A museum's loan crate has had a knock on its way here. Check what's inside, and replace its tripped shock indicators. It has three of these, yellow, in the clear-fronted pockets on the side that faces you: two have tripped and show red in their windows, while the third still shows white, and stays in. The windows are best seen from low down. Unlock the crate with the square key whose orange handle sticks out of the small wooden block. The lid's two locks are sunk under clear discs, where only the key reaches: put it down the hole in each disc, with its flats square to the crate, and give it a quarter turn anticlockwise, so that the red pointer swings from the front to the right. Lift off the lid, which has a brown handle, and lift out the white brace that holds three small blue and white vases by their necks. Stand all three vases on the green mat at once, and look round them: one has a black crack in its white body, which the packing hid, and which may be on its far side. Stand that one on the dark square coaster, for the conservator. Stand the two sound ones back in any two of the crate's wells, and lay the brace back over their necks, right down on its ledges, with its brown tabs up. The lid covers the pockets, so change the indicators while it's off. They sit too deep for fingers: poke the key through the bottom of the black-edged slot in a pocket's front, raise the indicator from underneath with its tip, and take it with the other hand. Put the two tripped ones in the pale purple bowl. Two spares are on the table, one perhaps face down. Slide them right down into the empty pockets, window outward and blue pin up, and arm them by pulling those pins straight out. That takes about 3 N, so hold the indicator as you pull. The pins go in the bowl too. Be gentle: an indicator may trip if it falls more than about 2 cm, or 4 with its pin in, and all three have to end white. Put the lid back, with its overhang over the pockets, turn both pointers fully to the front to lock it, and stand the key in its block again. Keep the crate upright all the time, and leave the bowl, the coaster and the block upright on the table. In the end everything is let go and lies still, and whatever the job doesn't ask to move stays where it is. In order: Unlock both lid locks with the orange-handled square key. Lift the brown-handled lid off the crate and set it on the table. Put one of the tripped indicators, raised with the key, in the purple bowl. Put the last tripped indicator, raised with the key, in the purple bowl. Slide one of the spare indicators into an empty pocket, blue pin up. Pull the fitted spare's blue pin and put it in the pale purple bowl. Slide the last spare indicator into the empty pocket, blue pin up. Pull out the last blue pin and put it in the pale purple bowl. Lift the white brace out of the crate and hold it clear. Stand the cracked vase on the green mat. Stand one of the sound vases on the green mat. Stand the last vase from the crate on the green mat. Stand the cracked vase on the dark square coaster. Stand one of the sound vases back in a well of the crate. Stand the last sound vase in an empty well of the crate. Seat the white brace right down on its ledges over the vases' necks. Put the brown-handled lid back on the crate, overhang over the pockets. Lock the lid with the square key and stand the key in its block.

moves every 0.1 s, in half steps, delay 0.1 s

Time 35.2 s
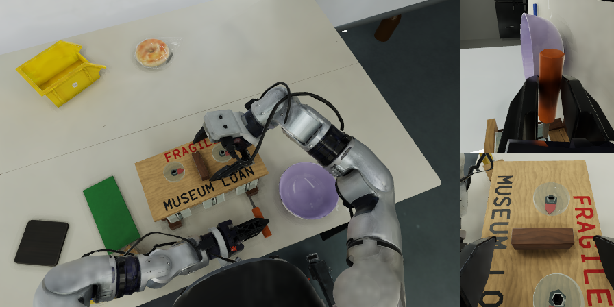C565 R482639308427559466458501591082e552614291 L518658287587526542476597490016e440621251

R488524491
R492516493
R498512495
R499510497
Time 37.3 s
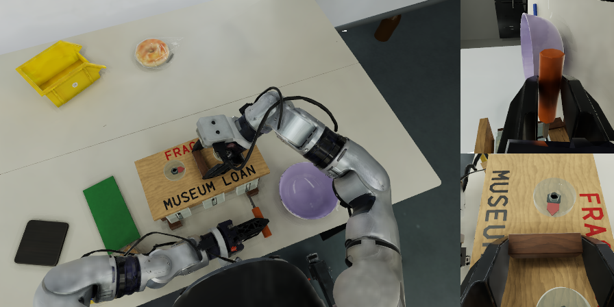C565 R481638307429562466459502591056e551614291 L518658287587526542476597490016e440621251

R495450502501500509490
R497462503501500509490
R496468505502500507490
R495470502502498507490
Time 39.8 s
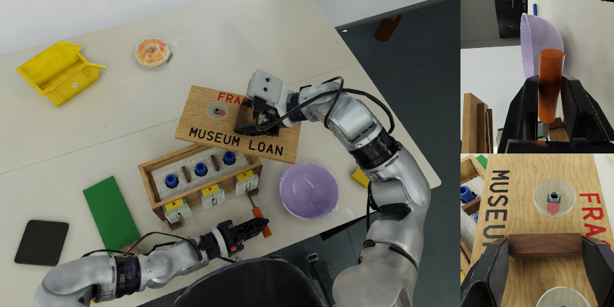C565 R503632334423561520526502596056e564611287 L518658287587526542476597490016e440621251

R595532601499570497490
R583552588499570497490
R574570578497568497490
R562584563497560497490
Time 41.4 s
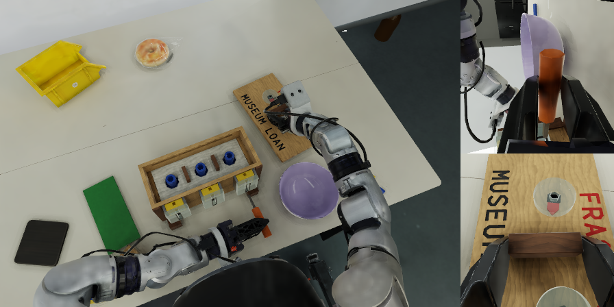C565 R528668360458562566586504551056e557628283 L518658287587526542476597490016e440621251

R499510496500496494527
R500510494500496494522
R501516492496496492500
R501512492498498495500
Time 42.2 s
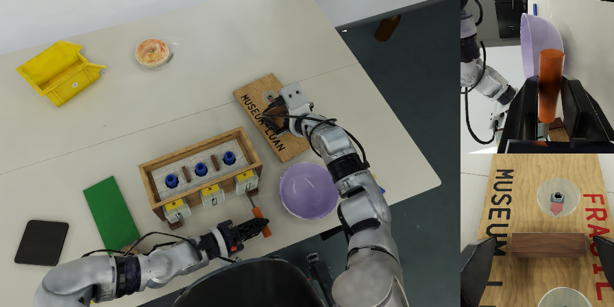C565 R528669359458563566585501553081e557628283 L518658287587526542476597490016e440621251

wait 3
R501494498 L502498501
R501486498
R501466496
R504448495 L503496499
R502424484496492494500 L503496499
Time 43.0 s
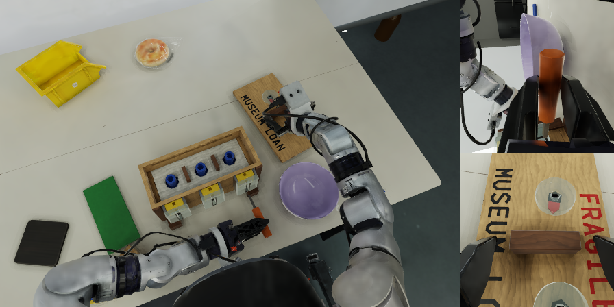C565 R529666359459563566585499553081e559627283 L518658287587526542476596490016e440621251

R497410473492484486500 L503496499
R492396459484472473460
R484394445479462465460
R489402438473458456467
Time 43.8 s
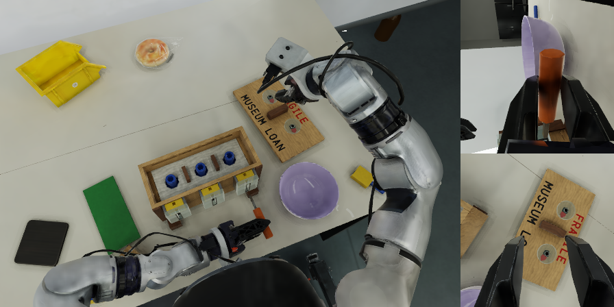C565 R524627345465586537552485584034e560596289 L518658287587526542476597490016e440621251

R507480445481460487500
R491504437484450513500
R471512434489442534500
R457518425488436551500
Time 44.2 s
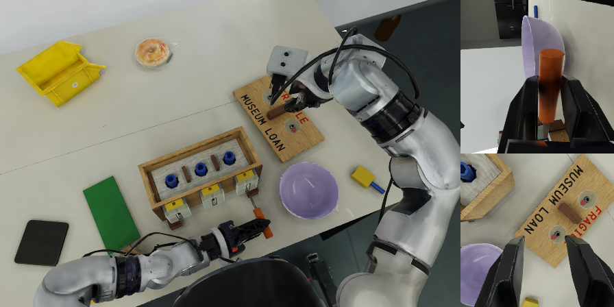C565 R526626334464591518528492596034e563590287 L518658287587526542476597490016e440621251

R445510422491434559500
R447506425494434564500
R450504426495436566500
R457498437497442561500
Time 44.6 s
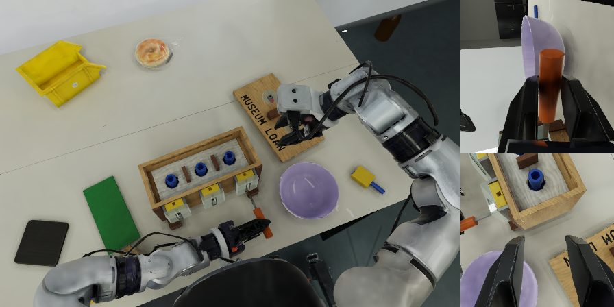C565 R517636317434573485485507599034e571599282 L518658287587526542476597490016e440621251

R464494446497450554500
R473490464498466540500
R484490479500478530500
R493486495502492518500
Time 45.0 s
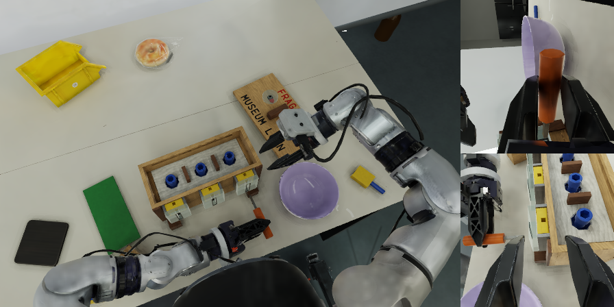C565 R512637308425556465460504592034e572605282 L518658287587526542476597490016e440621251

R495486502500498511500
R498486506502502507500
R498486506500502506500
R498486506500502506500
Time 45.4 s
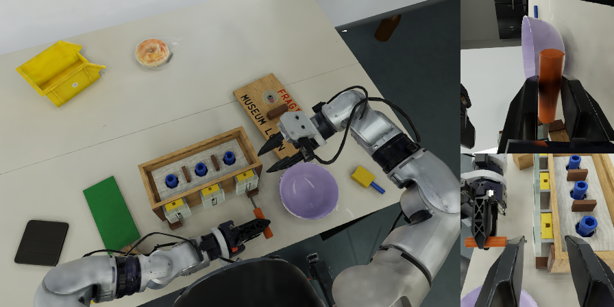C565 R512637308424554463458503591034e572606282 L518658287587526542476597490016e440621251

R497486508500504506500
R498490506
R499494504
hold
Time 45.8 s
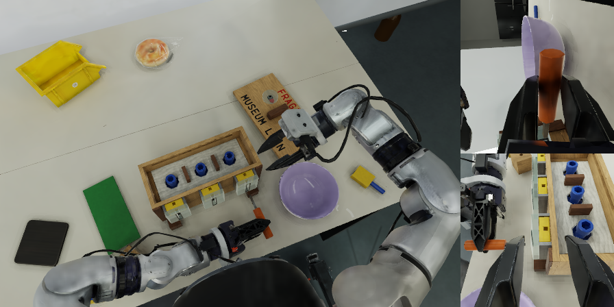C565 R511635308423552464459502591034e572606282 L518658287587526542476597490016e440621251

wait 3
L499500502
hold
L498500506
L497500509
L494500511
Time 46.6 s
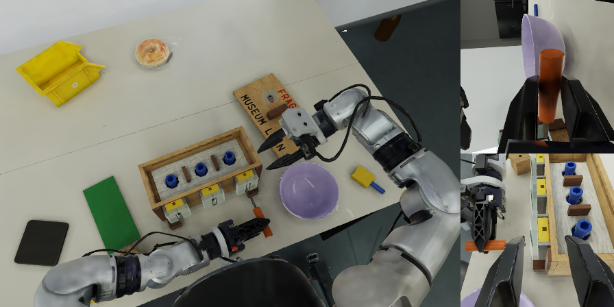C565 R511635308422552464459502591034e572606282 L518658288587526542476596490016e440621251

L494498511502498501490
L495500513
L493500514
L493500514
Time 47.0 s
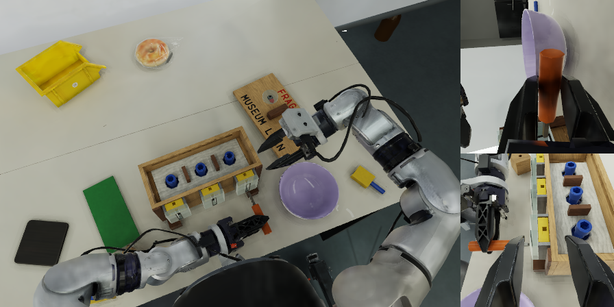C565 R511635308422552464459502591034e572606282 L517658289586526543475596491016e440620251

L495498507
L496500505
hold
L497500503
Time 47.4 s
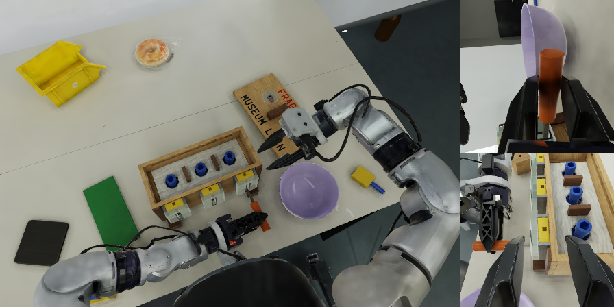C565 R511635308422552464459502591034e572606282 L517658290586526543475596491016e440620251

hold
hold
L498500506
L495500509
L492500516498500499490
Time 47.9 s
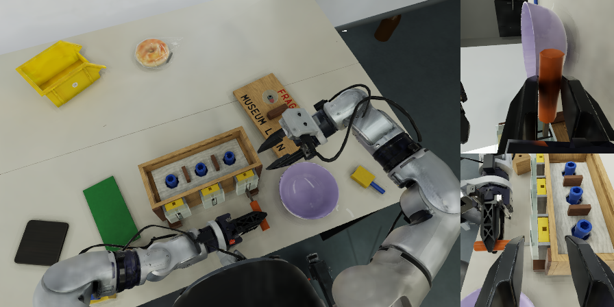C565 R511635308422552464459502591034e572606282 L516658291586526543475596491016e440620252

L491500520
L492494516
L497490509
L499478504
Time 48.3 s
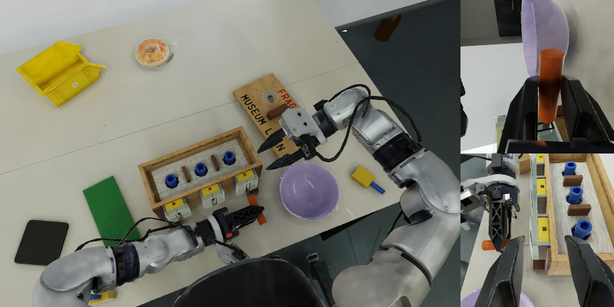C565 R511635308422552464459502591034e572606282 L515657294586526543476596490016e440618252

L500472500
L501464498
L501464498
L502470501
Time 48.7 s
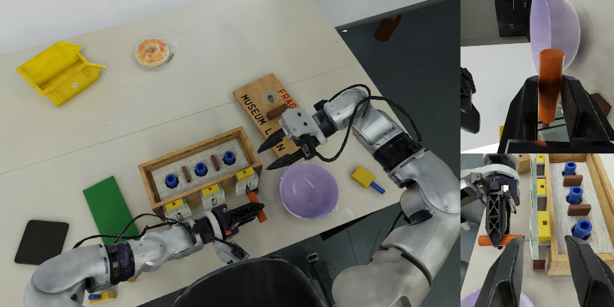C565 R511635308422552464459502591034e572606282 L515651294587526542476596490016e439615252

L502478501
L500488500
L500494500
hold
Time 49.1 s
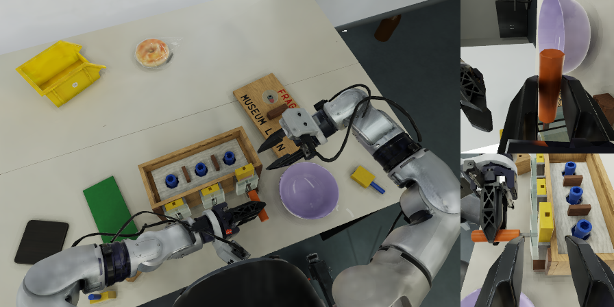C565 R511635308422552464459502591034e572606282 L515649294587526542476596490016e438614252

hold
hold
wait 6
R494504498
R489508496
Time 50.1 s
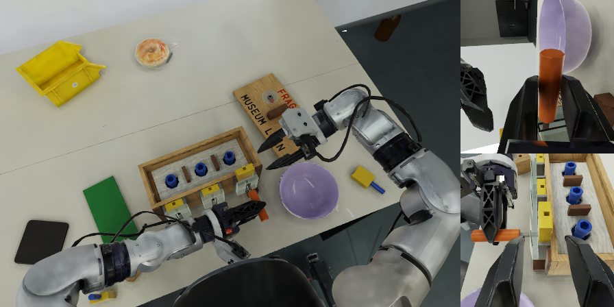C565 R511635309422552464460502591034e572606282 L515648294587526543476596490016e438614252

R476520491
R464530482503498499500
R463536480
R465534481
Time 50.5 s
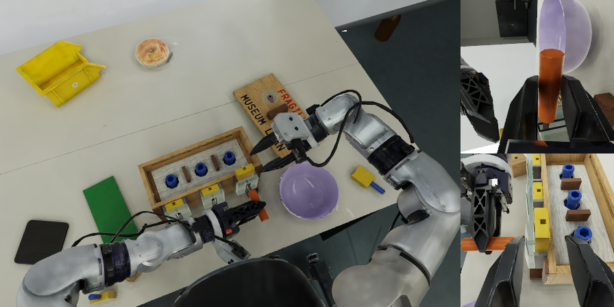C565 R507638307421551466460501592034e571607282 L515648294587526543476596490016e438614252

R475526487
R484518490
R494512493
R496508494
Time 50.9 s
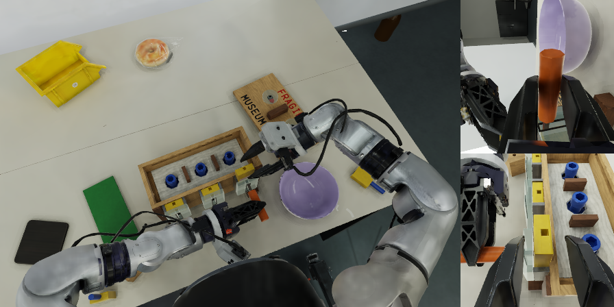C565 R503641306422552466460500592034e570609283 L515648294587526543476596490016e438614252

R498506495501496498466
R499508496501496498466
R499506496501496498481
R499504497500498500487
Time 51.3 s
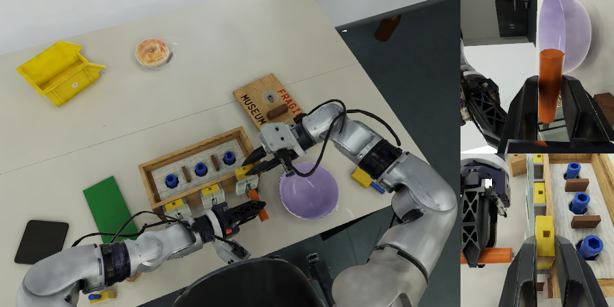C565 R503641305422552465459500591014e570609283 L515649294586526543476596490016e438614252

R499504497500498500487
R499504497500498500487
R499504497
hold
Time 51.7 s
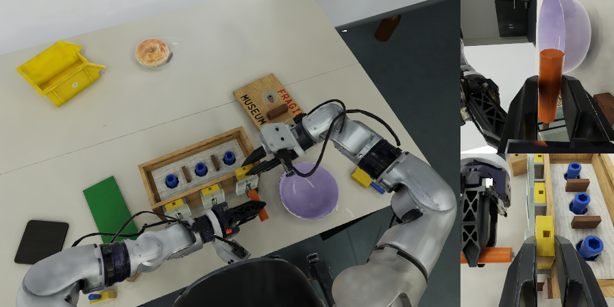C565 R503641305422552465459500591014e570609283 L515649294586527543475596490016e438614252

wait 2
R498500499 L501498496
R498498499 L503500492
R498492499 L509500480
R500486500 L513500471
R500476500 L518498464
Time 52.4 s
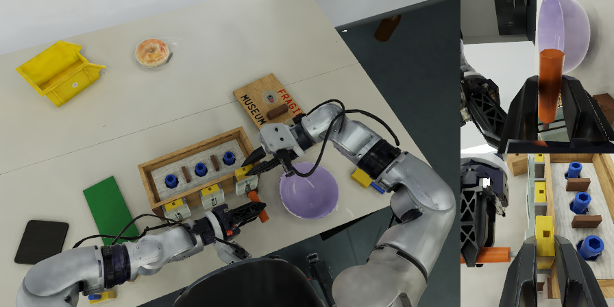C565 R503641305423552464459501591014e570609283 L516648292586526543476597490016e438614251

R500466500 L516504463
R499458502 L512508468
R501456503 L509508476
R501462503 L506508485
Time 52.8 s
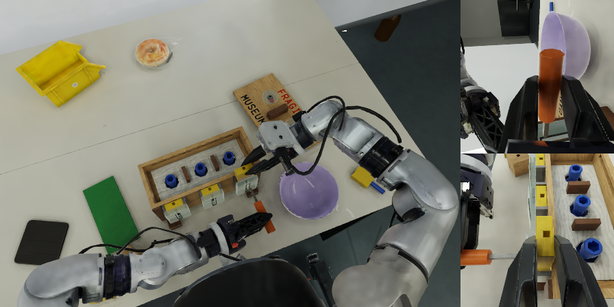C565 R503638305423553464458501591013e570607283 L518647287586525544477597491016e437616250

R501466503 L504508489
R501474504 L503510491
R502478507 L503510491
R502482507 L501510492
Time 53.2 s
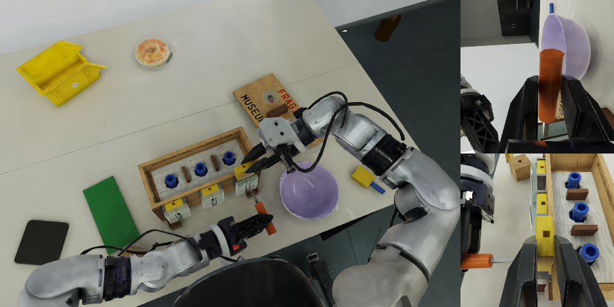C565 R502636305423553464458502591013e570606283 L518647287586525544477597491016e437616250

R502482507 L501508492
R502484507 L502506494
R502484507 L501504496
R501488504
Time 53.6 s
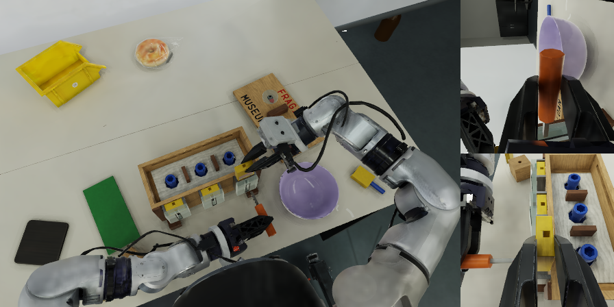C565 R503635305423553464458501591013e570606283 L518648286586526543476596490016e437616250

R501492503
R501496503
hold
hold
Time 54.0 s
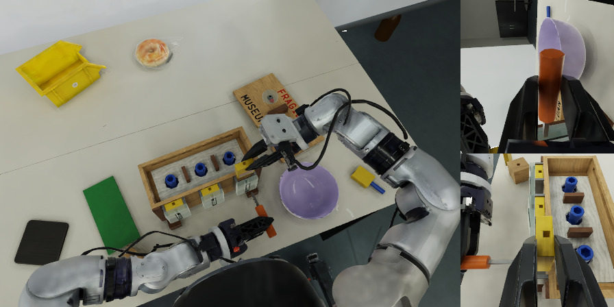C565 R503634305423552464458500591013e570605283 L519648286586526543476596490016e437616250

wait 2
R500490500
R500480500
R500464500
R501454498
R501458498
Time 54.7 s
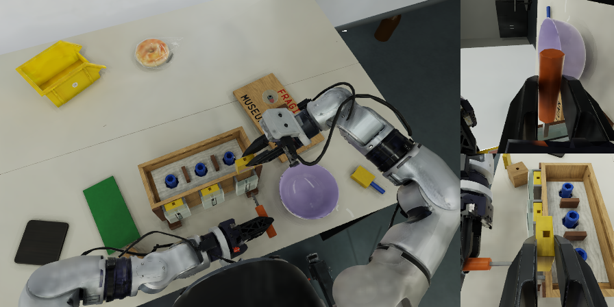C565 R503628306422552465459499591013e570603283 L519648286586526543476596489016e437616250

R501468498
R501484498
R501496498
hold
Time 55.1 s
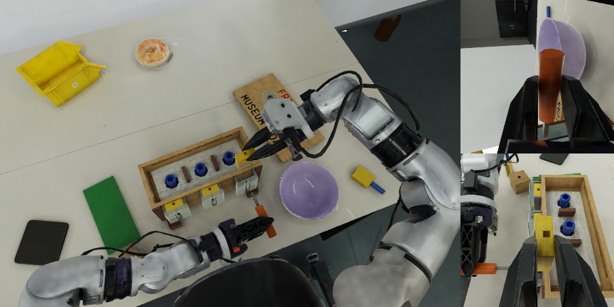C565 R503624306422552465458499591013e570601283 L519648286586526543476596489016e437616250

hold
hold
hold
Re500502500
R501504498e503506499
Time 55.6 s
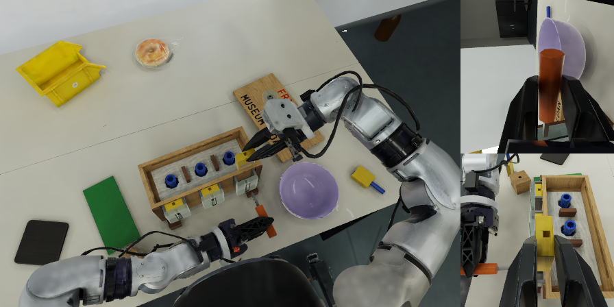C565 R503624305422552465458500591013e570602283 L519648286586526543476596489016e437616250

R502506494501498503490e503510497
R503508492504498506490e507516494
R503508491506496507490e509522493
R503506491509496510490e510526491
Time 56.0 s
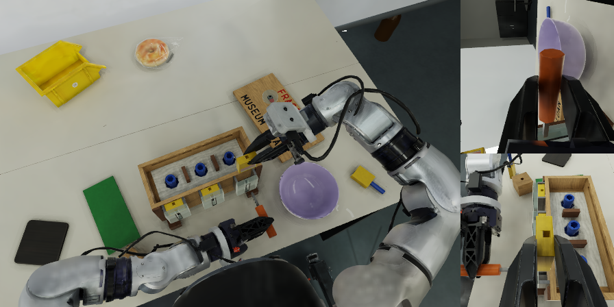C565 R503625304421550464458500591013e571603282 L519648286586526543476596489016e437616250

R506506489511496510490e512530485
R510506489515498512490e516532480
R514504490517500513490e518534475
R520502492521504512490e521532472
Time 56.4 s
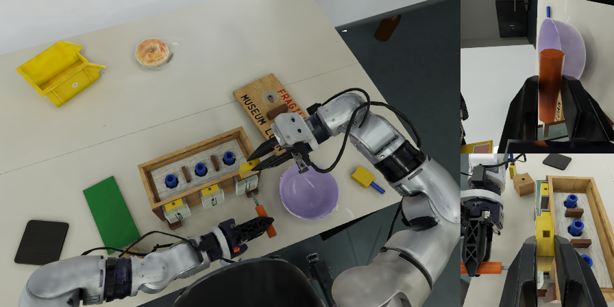C565 R505627302419546465458494591013e574609279 L519648286586526543476596489016e437616250

R525500496524506511490e523532466
R530500498527510508490e523530460
R536500500528512506490e525526456
R544500501529516502490e527522450
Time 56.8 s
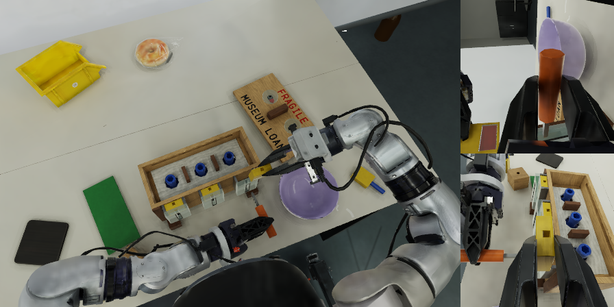C565 R511629301415546474463483592013e578615272 L519648286586526543476596489016e437616250

R550500503530518498490e526516446
R554500503532520493490e525512443
R559500502534520489490e524504441
R561502501533520485490e522498440
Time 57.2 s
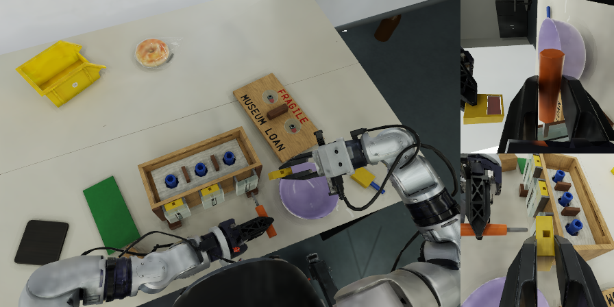C565 R522631301414551494475469592013e584617260 L519648286586526543476596489016e437616250

R564500500531520479490e519492441
R562500499530520475490e517488442
R563498497527518472490e514484445
R559498496526516471490e512482449
